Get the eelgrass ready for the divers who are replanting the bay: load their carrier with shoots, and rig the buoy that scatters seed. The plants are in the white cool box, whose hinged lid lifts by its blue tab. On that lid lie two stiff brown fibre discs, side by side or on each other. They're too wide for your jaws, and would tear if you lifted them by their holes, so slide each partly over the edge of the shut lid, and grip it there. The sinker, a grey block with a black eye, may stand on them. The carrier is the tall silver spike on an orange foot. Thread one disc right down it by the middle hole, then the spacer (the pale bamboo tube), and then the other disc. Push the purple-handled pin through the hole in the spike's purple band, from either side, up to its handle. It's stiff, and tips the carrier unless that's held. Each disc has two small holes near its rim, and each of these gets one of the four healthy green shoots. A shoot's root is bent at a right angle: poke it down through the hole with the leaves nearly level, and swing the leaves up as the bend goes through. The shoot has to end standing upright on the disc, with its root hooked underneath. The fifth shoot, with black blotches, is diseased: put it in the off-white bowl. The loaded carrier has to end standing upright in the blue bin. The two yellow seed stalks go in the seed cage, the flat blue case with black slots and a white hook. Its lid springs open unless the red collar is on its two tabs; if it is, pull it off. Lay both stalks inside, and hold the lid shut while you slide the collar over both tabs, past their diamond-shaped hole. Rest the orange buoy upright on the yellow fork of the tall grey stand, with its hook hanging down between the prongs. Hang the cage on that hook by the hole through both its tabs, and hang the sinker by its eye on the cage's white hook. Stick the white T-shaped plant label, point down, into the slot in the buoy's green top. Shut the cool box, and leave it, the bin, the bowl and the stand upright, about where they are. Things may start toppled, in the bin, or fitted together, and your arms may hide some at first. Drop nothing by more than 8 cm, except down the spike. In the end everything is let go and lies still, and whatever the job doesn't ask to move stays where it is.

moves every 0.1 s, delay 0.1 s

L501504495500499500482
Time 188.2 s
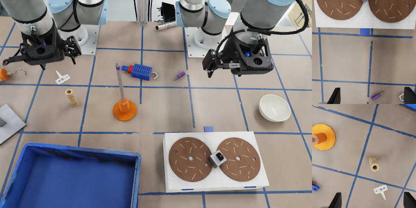C560 R431633357494599511405498470088 L559622343503600509400503495088

L501507491499497500482
L502511486499496500482
L502513483499495500490
L503515481499494500494
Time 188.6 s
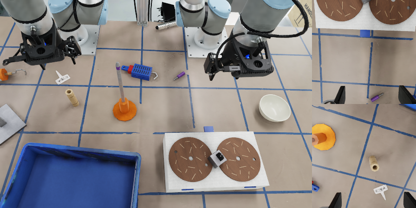C560 R431633357494599511405498470088 L559623341503600509400503494073

L503515481499494500500
L503514480499494500500
L503514480499494500500
L503514479499494500500
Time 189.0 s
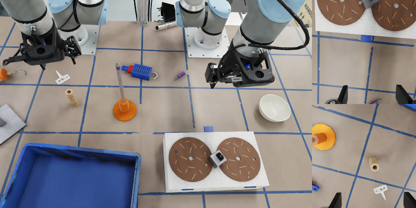C560 R431633357494599511405498470088 L559627337502600508401503489070

L503514479499494500500
L503514479498494500500
L503514480498494500500
L503514480498494500500
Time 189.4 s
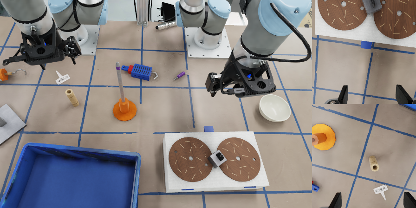C560 R431633357494599511405498470088 L560630332502600508401503484070

L503514480499494500500
L503515480499494500500
L503515479499494500500
L503515479499494501500
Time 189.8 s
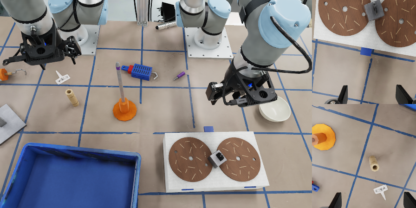C560 R431633357494599511405498470088 L560634328502600507402503479070

L503514479498494501500
L503514479498494501500
L503514480498494500500
L503514480499494500500
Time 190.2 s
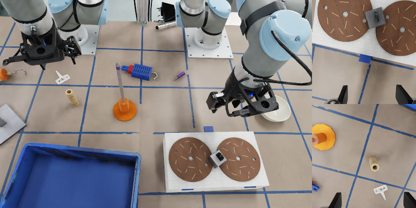C560 R431633357494599511405498470088 L561638323501600506403502474070

L503514479499494500500
L503515479499494500500
L503514479499494500500
L503514480499494500500
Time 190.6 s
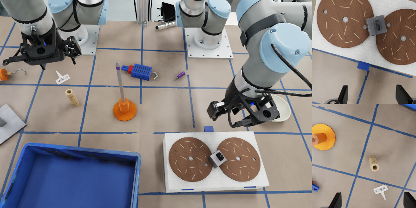C560 R431633357494599511405498470088 L561641318501600505405502470070

L503514480498494500500
L503515480498494500500
L503515479498494500500
L503515479499494500500
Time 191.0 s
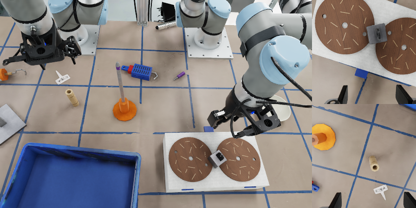C560 R431633357494599511405498470088 L562645314500600504406502465070

L503514480499495500500
L503514480499495500500
L503514480499495500500
L503514479499494500500
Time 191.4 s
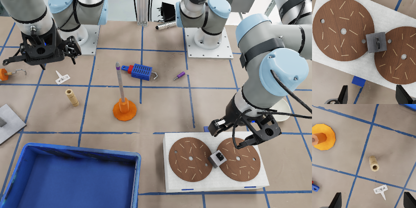C560 R431633357494599511405498470088 L562648309500600503408502461070

L503514480499494500500
L503514481498494500500
L503513482498495500500
L503511484499495500500
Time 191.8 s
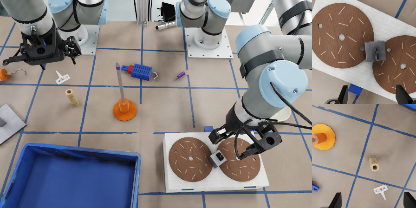C560 R431633357494599511405498470088 L563652305500600503410501457070

L502510485499496500500
L502509486499496500500
L502508488499497500500
L502507489499497500500
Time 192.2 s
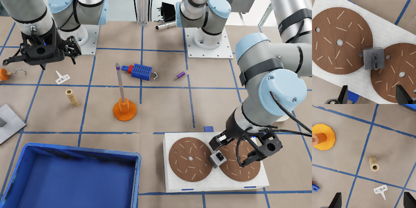C560 R431633357494599511405498470088 L563655301500600502411501454070

L502507490499497500500
L502506490
L502505491
L502505492499498501500
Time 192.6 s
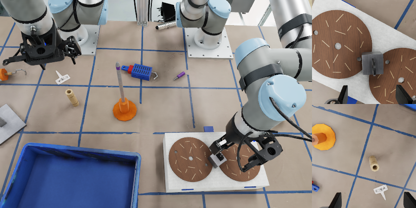C560 R431633357494599511405498470088 L564656299500600501412501452070

L501504493
L501504493500498500500
L501503494
L501503494500498500500
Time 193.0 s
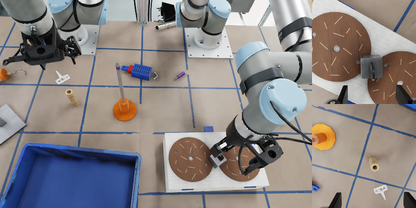C560 R431633357494599511405498470088 L564657297500600501413500451070

L501503495
L501503496
L501503496
L501502496499499500500
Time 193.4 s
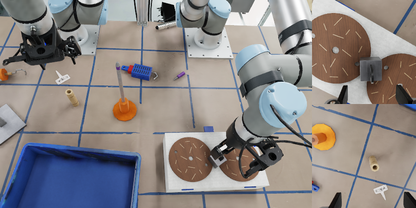C560 R431633357494599511405498470088 L564658296500600501414500449070

L501502495
L501502495
L501502496500498500500
L501502496
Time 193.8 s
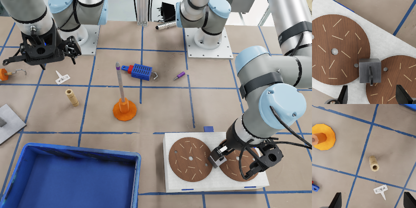C560 R431633357494599511405498470088 L564659295500600500414500449070

L501502496
L501502496
L501502497
L501501497
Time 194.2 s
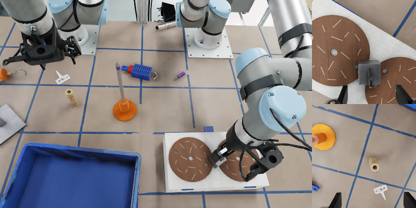C560 R431633357494599511405498470088 L564659295500600501415500448070

L501501498
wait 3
L501505499
L501511499
L501516499
L500521500499499500500
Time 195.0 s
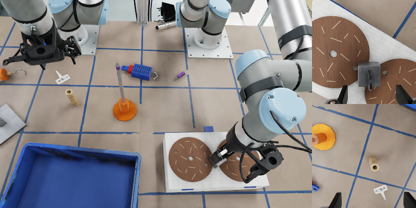C560 R431633357494599511405498470088 L564661294500600501415500448070

L500523500
L500523500
L500524501
L500524501
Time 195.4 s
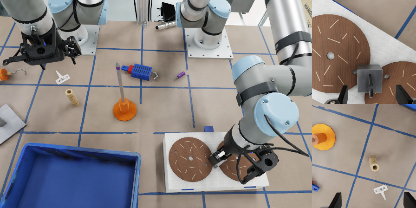C560 R431633357494599511405498470088 L564666294500600500415500447070

L500524501
L500523500
L500518500
L500516500
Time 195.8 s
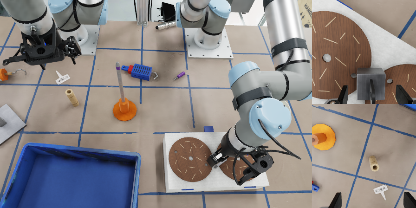C560 R431633357494599511405498470088 L564671294500600500415500447070

L500515500
L500515500
L500515500
L500511501
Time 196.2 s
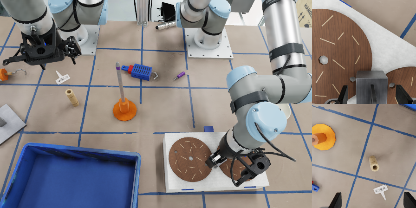C560 R431633357494599511405498470088 L564675294500600500415500447070

L500508501
L500505501500500500460
L500503500500500500460
L500502500500500500460
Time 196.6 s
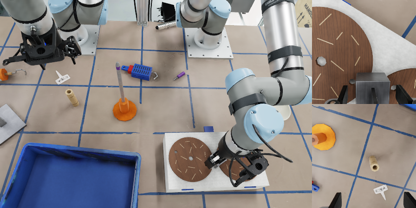C560 R431633357494599511405498470088 L564677294500600500415500447070

hold
L500501500500500500460
L500500500500500500460
L500500501500500500460
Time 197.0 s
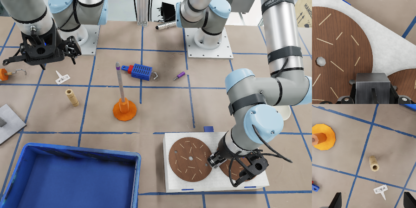C560 R431633357494599511405498470088 L564677294500600500415500447045

L500500501500500500460
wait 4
L500495501
L500490501
L500485501
L500481500
L500477499
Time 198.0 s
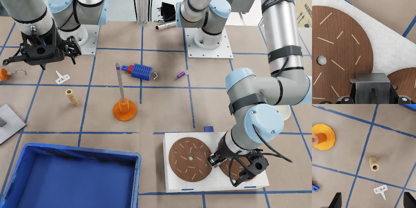C560 R431633357494599511405498470088 L564676294500600500415500447046

L500476499
L500481499
L500486500
L500490500
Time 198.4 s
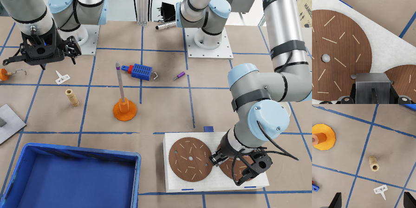C560 R431633357494599511405498470088 L564672294500600500415500447046

L500493500
L500495500
L500496500
L500496499
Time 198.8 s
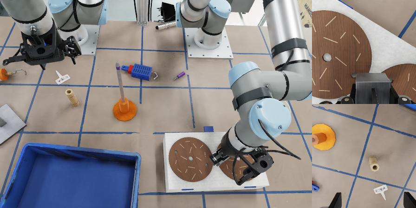C560 R431633357494599511405498470088 L564670294500600500415500447046

L500496499
L500496499
L500497500
L500497500
L500497500
L500497500
L500498500
L500498500
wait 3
L502499501
L505499503500502500490
L511500506500505500490
L517501510500509500490
L524501515500514500490
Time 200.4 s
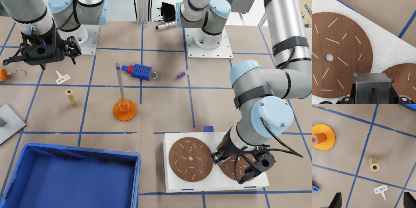C560 R431633357494599511405498470088 L565669295500600500414500448046

L530502520500518500490
L536502525500522500490
L541503529500525500490
L544504534499527500490
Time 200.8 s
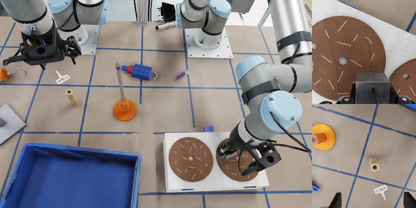C560 R431633357494599511405498470088 L572670299500600500408500461046

L547504538499530499490
L548505542499532499490
L548506546500533499490
L548507549500534499490
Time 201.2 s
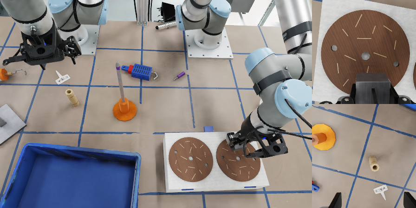C560 R431633357494599511405498470088 L583670307500600499401500484046

L546508552500535499490
L544509553500535499490
L541510554500535499490
L537511554500534500490
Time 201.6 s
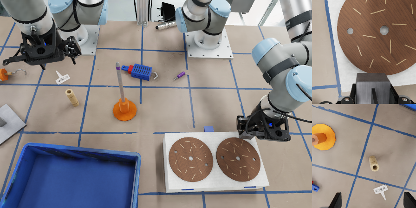C560 R431633357494599511405498470088 L595672319500600499401500512046

L533511553500533500490
L530511551500532500490
L525511548500529500490
L522511544500527499490
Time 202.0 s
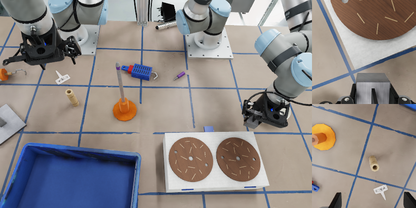C560 R431633357494599511405498470088 L603674332500600499408500539046

L518510540500524499490
L514509534500520499490
L511508528500516500490
L508506520500511500490
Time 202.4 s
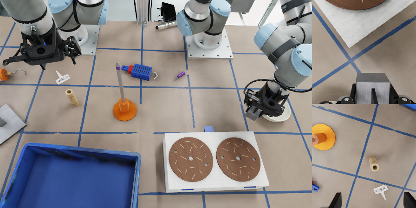C560 R431633357494599511405498470088 L608676341500600498418501557046

L505504513500507500490
L503503507500504500490
L501502504
L500502502
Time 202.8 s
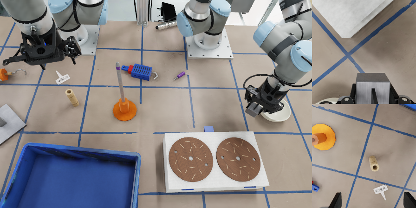C560 R431633357494599511405498470088 L610677345500600498422501563046

hold
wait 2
L500506501
L500512501
L500517501
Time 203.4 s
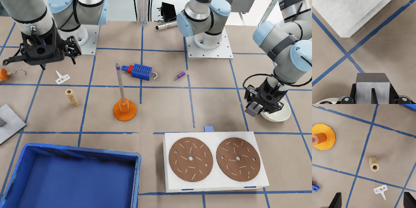C560 R431633357494599511405498470088 L610678346500600498423501563046

L500522500
L500524500
L500525500
L500525500
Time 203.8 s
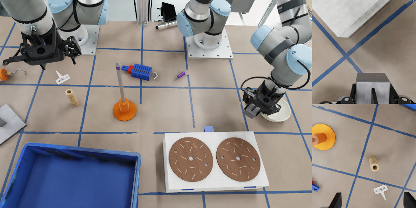C560 R431633357494599511405498470088 L610682346500600498423501564046

L500525501
L500525501
L500525501
L500525501
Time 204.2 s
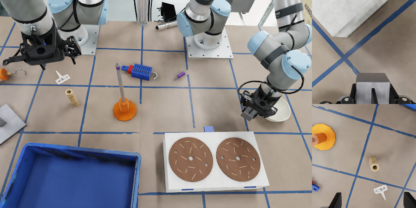C560 R431633357494599511405498470088 L610688346500600498423501564046

L500525501
L500525500
L500525500501500500490
L500523500
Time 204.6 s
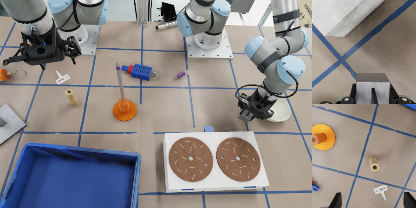C560 R431633357494599511405498470088 L610694346500600498423501564046

L499522500
L499519501
L499516501
L499511500
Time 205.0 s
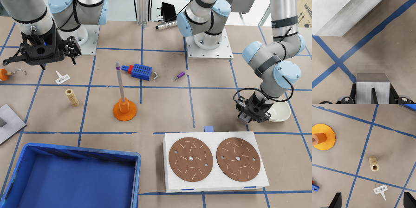C560 R431633357494599511405498470088 L610699346500600499423501564046

L500507500
L500504500501500500521
L500503500501500500521
L500502500500500500521
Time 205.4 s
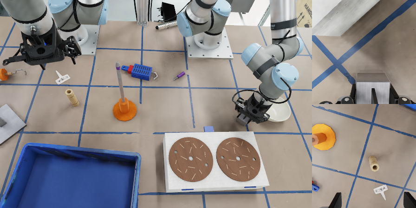C560 R431633357494599511405498470088 L610701346500600499423501564046

L499501500500500500521
L499501500500500500520
hold
hold
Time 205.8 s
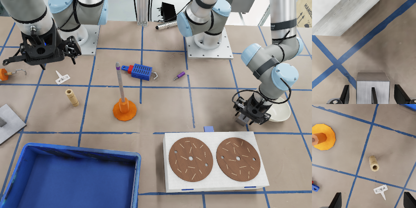C560 R431633357494599511405498470088 L610701346500600499423501564066

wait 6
L501494500
L501489500
L501483500
L501479499
L501477499
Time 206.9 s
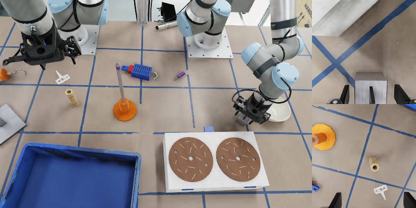C560 R431633357494599511405498470088 L609699346500600500423500564066

L501476499
L501476499
L501476499
L501476499
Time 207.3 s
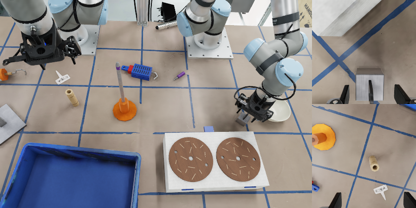C560 R431633357494599511405498470088 L609694346500600500423500564066

L501476499
L501475499
L501475499
L501475499500500500464
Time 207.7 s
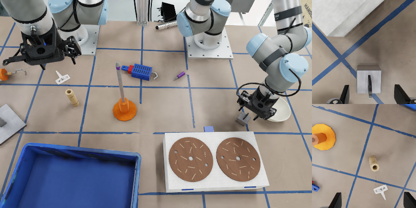C560 R431633357494599511405498470088 L609689346500600500423500564066

L502475499500500500464
L502481499500500500464
L502486499
L501492499499500500477
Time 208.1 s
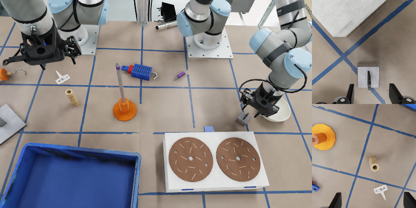C560 R431633357494599511405498470088 L609684346500600500423500564045

L501495499499500500493
L501497499
L501497499
L501498500
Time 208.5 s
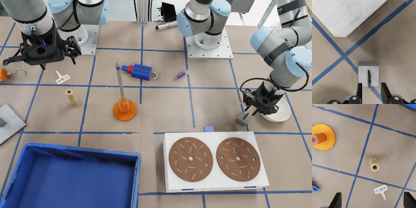C560 R431633357494599511405498470088 L609683346500600499423500564030

L501498500
L501498500
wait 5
L500500496
L500498486498497499500
L499496470495492499500
L497493451491487498500
L494491432488482498500
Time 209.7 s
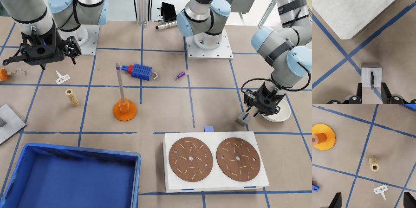C560 R431633357494599511405498470088 L610682343500600497421502562030

L491488416484478499500
L485486402482475500500
L479484393479472502500
L473482387478471505500
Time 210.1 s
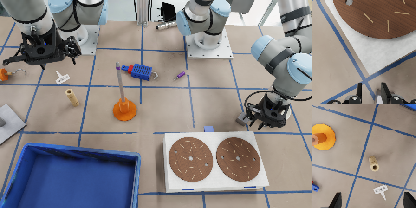C560 R431633357494599511405498470088 L608679325503599485412510546030

L466482386477471507500
L461482389477471509500
L457483396478473511500
L456484406480476512500
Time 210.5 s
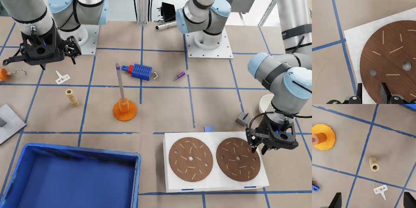C560 R431633357494599511405498470088 L601674298504595468403512522030

L457486419482479512500
L462489434485483511500
L470492452489488509500
L480496469493492506500
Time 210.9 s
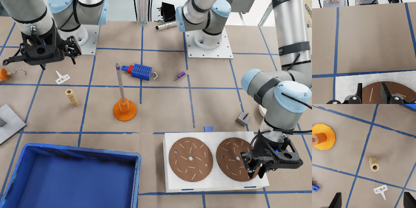C560 R431633357494599511405498470088 L591670278503589454400504502030

L488499482496496503500
L493500491498498502500
L496501495
L497502498
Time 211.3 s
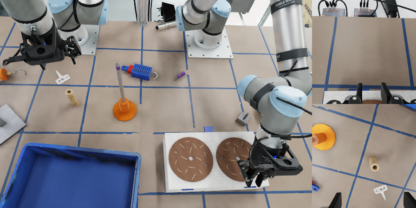C560 R431633357494599511405498470088 L587669272502587450400500497030

L498502499
L498502499
L498502499
L498502499
L498502499
L498502499
L498502500
L499502500
hold
